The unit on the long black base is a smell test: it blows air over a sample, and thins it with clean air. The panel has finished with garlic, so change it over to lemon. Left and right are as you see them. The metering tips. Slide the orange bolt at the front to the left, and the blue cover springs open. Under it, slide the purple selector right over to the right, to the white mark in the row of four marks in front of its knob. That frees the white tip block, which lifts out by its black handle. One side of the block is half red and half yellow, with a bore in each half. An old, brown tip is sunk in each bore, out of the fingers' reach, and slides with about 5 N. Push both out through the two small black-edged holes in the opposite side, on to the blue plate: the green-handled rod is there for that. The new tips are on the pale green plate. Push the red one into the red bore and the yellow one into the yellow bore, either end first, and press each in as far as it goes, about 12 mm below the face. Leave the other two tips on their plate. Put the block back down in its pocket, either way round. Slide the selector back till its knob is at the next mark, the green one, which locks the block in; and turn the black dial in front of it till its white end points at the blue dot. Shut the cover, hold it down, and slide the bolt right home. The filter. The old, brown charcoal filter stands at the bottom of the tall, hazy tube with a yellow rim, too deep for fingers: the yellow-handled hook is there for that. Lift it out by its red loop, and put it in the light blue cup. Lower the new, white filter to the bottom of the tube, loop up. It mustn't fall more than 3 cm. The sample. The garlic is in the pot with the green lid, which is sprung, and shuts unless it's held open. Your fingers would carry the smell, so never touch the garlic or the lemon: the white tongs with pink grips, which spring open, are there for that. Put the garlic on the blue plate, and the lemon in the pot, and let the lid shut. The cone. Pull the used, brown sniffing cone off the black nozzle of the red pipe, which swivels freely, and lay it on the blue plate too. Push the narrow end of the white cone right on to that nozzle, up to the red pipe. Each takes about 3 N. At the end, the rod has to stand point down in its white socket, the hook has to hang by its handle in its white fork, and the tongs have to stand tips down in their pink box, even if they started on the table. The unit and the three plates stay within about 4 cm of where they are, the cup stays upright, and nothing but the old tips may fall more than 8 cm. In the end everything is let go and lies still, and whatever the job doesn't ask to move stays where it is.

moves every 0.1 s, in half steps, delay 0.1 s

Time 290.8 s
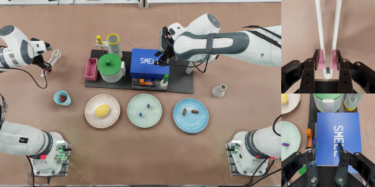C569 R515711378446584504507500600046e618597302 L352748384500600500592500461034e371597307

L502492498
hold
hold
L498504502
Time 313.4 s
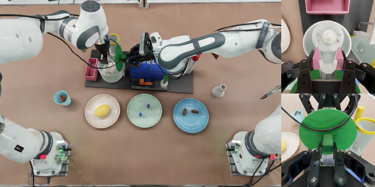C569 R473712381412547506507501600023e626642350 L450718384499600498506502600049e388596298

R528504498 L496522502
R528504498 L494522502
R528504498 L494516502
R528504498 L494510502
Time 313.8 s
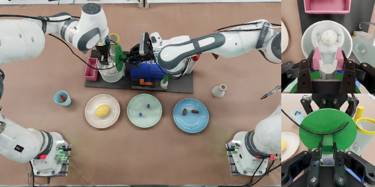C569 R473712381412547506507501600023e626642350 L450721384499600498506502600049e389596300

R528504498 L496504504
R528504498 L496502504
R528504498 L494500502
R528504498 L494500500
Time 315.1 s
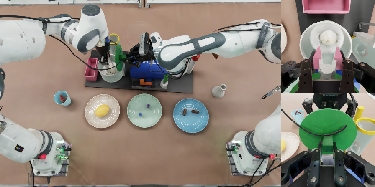C569 R473712381412547506507501600023e626642350 L450722384499600499506501600044e389596300

R528504498 L498496498
R528504498 L498496498
R528504498 L498496498
R526504498 L498496498
R526504498 L498496498
R526504498 L500474496
R526504498 L502452494
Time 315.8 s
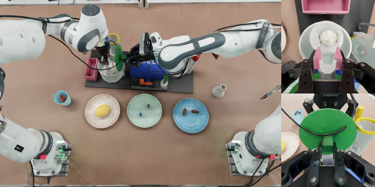C569 R473712381412547506507501600023e626642350 L450722385499600499506501600044e389596299

R526504498 L502434492
R526504498 L504420488
R526504498 L502434486
R526504498 L504452488
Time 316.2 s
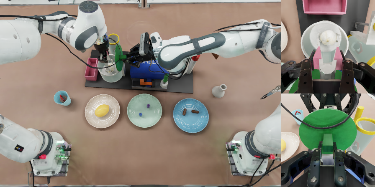C569 R473712381412547506507501600023e626642350 L449713384500600502506498600043e387595296

R526504498 L506474490
R526504498 L508488492
R526504498 L508492492
R526504498 L508492492
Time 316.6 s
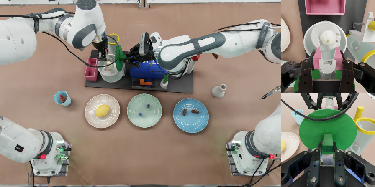C569 R473712381412547506507501600023e626642350 L449712384500600502506498600043e386594294

R526504498 L508492492
R526504498 L508492492
R526504498 L510460490
R526504498 L512428492
R526504498 L514396492
R526504498 L512376490
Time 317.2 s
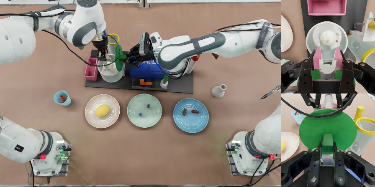C569 R473712381412547506507501600023e626642350 L450706384498600500506500600043e385593292

R526504498 L510382468500502496490
R526504498 L510396446500504496490
R526504498 L509434422498508496490
R526504498 L507466404498508496490
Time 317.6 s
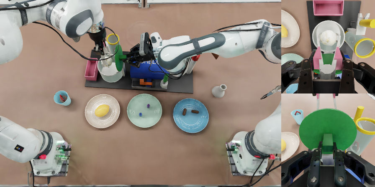C569 R473712381412547506507501600023e626642350 L451689378499600501508499600043e382591284

R526504498 L501492394496510496490
R526504498 L495504388496510498490
R526504498 L491506386498510498490
R526504498 L491504386500510496490
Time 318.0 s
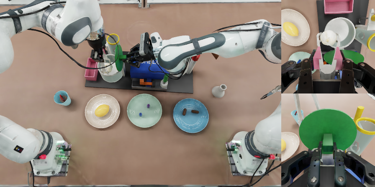C569 R473712381412547506507501600023e626642350 L451689364498600500513500599043e377590274

R526504498 L497500386500510496490
R526504498 L501500388500510494490
R526504498 L515502394502510494490
R526504498 L529504400502510494490
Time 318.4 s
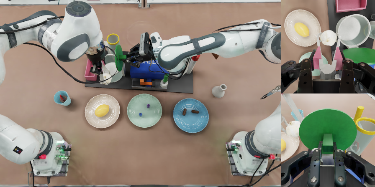C569 R473712381412547506507501600023e626642350 L452690349498600500518501598043e373590266

R526504498 L547506412502508494490
R526504498 L563508425502506494490
R526504498 L579510441502504494490
R526504498 L588512453502504494490
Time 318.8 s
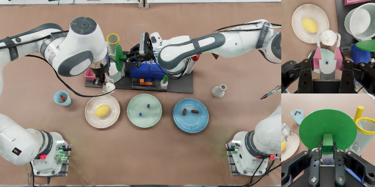C569 R473712381412547506507501600023e626642350 L460690337498600502523499597043e372591262

R526504498 L596514461500502492490
R526504498 L604516465498502492490
R526504498 L612516469498502494490
R526504498 L618514471496502494490
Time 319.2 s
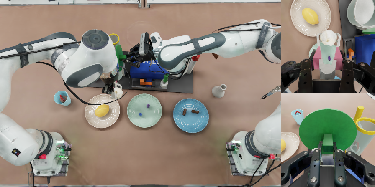C569 R473712381412547506507501600023e626642350 L471692331500600504526496597043e376591264

R526504498 L620514473496502494490
R526504498 L620514475498504496490
R526504498 L616514477
R526504498 L616514479500504498490
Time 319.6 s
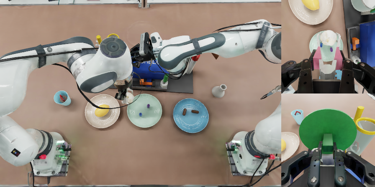C569 R473712381412547506507501600023e626642350 L485694325501600503528497596043e382591270

R526504498 L616514479500504498490
R526504498 L616516479502504496490
R526504498 L618516479502504496490
R526504498 L618516477
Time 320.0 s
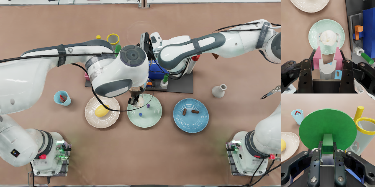C569 R473712381412547506507501600023e626642350 L497695321502600504530496595043e388592276

R526504498 L618516477500504498490
R526504498 L618516477500504498490
R526504498 L618518475500504498490
R526504498 L616518473500504498490
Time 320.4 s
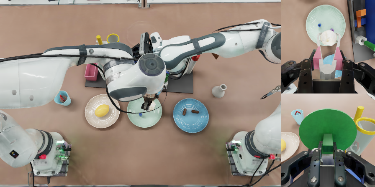C569 R473712381412547506507501600023e626642350 L512697316504600506533494594043e398595285

R526504498 L614518473
R526504498 L612518471500504500490
R526504498 L612516473
R526504498 L612516473500504500490
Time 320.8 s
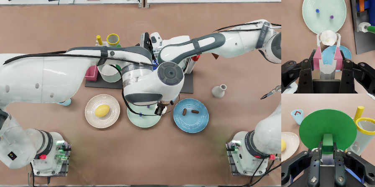C569 R473712381412547506507501600023e626642350 L526699311505600506535493593043e408600291

R526504498 L614518473
R526504498 L614520473500504500490
R526504498 L612524475e598568505
R526504498 L610528477502502500490e600572495
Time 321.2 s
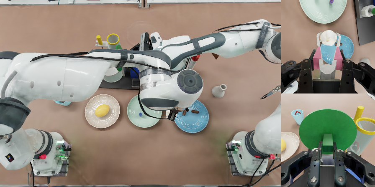C569 R473712381412547506507501600023e626642350 L540700306506600506538493592043e418607293

R526504498 L600538485
R526504498 L592546485
R526504498 L578554495
R526504498 L568560505
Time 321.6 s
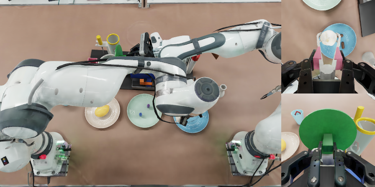C569 R473712381412547506507501600023e626642350 L550706303506600506539492592043e428614292

R526504498 L558564509e564564489
R526504498 L552564508e558560483
R526504498 L542546504
R526504498 L538540492
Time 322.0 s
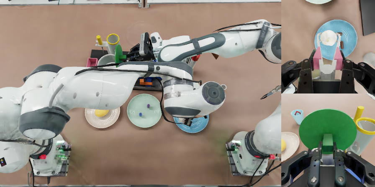C569 R473712381412547506507501600023e626642350 L554713305504600508538491592043e433620292

R526504498 L532538490
R526504498 L528532494
R526504498 L524534496e522520480
R526504498 L522534496e520520476
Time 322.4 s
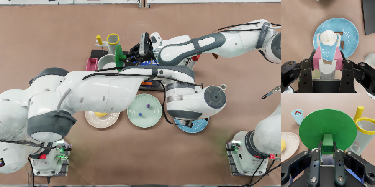C569 R473712381412547506507501600023e626642350 L555717305504600507537492593043e436622290

R526504498 L522532494
R526504498 L520526490
R526504498 L520526490498506498490
R526504498 L518526494496504498490
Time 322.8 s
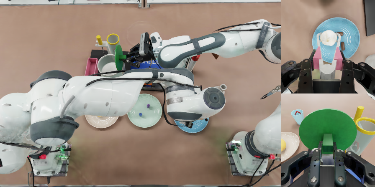C569 R473713381412547506507501600023e626642350 L556720305504600508537491592043e437623289

R526504498 L518530496496504498490e516516480
R526504498 L518530496e516516478
R526504498 L518524496
R526504498 L518518492
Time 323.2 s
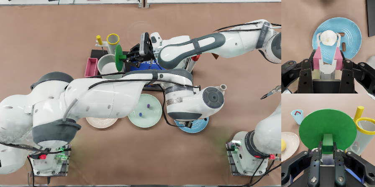C569 R473713381412547506507501600023e626642350 L556722305504600507537492593043e437624287

R526504498 L518514492
R526504498 L516512492
R526504498 L516512494
R526504498 L516512494
R526504498 L516512494
R526504498 L516512494
R526504498 L516512494
